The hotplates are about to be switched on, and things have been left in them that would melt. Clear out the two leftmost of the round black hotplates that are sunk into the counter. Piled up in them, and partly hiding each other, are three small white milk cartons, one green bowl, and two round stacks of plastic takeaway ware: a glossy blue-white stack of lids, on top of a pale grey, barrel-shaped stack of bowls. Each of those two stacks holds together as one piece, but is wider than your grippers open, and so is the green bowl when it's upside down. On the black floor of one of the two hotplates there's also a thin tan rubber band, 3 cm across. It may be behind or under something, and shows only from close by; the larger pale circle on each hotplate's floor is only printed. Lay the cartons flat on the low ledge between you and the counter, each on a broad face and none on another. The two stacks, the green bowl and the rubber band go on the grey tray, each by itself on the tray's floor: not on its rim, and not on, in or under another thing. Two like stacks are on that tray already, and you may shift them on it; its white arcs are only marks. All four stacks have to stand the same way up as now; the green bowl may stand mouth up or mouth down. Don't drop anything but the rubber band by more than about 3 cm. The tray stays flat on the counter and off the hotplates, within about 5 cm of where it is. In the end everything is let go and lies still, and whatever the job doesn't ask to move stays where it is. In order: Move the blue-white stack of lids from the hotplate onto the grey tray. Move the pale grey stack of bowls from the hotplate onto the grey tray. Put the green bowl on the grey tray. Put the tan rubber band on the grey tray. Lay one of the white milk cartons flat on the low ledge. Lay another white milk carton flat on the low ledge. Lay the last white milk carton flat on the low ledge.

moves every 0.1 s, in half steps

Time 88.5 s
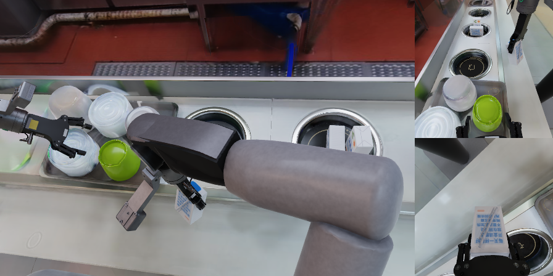C561 R460686310501600498433502574058e526592276 L393672348573568498496501400070e338610270

R468562477483500533504e549562526
R458574468479502542500e561582526
R451580462474508551490e569600523
R446580454473514555490e575614512
R449576450471522558504e579624499
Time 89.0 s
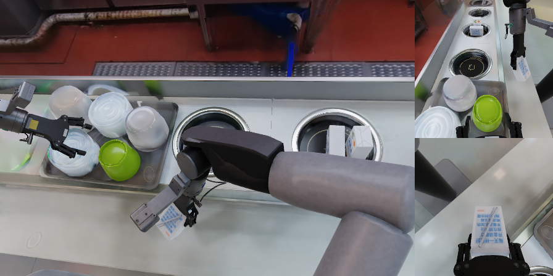C561 R448703304459590484440487579058e541614280 L393672348573568498496501400070e338610270

R453568449471528560500e578628481
R464558453471536558490e575624463
R477552457470542552490e570616448
R490546465471544547504e562604437
R503542471472546541500e555590430
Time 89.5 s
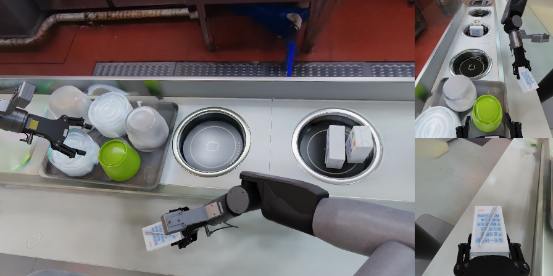C561 R441716297419558490478485597058e558641270 L393672348573568498496501400070e338610270

R516540475475546533490e547572427
R523536478478542524490e539554431
R523530482481536517490e529538440
R520522487486528512504e521526454
R512512488491516510500e512514472
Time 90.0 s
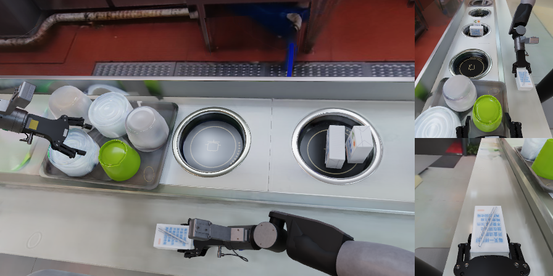C561 R447723294411543511511499599059e566652256 L393672348573568498496501400070e338610270

R503502491497506505490e504506487
R497498494
R495496495
R495494497
R497494496
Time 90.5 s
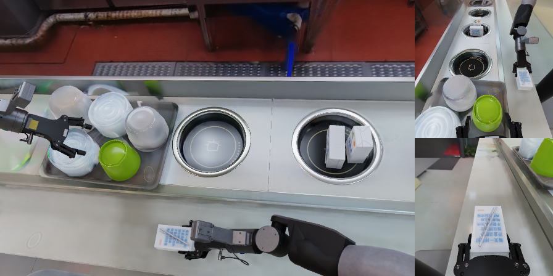C561 R447724293410543512513500599059e567652255 L393672348573568498496501400070e338610270

R498496498
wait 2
R498510498
R500524498
R502534500
R502536500
